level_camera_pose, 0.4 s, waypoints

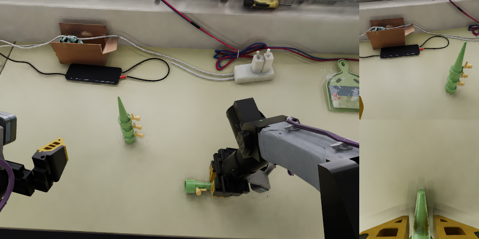R 82 684 257, -38 92 -4, 6 -1 -100, 15. L -251 463 257, 25 32 92, 97 -1 -26, 93. Camera 699, 0 84 54, 100 0 0
R520671314462592496506499400015 L437616314525532592597499474093

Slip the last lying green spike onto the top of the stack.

R518659316468594494513498401000
